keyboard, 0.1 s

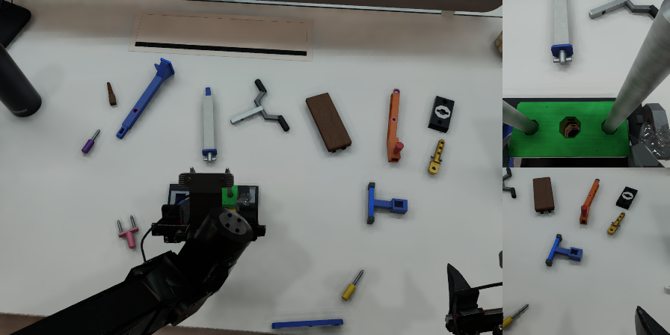R 296 556 120, -9 57 81, 99 -1 11, 86. L -59 687 255, 2 62 78, 100 0 -2, 76. Camera 765, 0 91 42, 100 0 0

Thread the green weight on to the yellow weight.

L> f3 x41
